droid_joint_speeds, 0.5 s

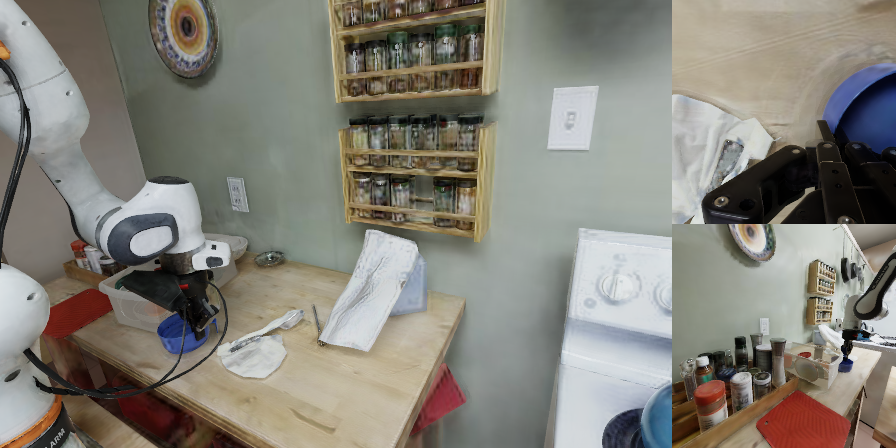R joints 9 -8 0 -169 16 162 -7, 326 54 40, 0 10 -99, 1 99 10, 4. Camera -72 -591 524, 78 52 -35, 52 -85 -8

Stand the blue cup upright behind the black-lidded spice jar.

[-0.09, -0.38, 0.02, 0.00, -0.18, -0.39, 0.13, 1.00]
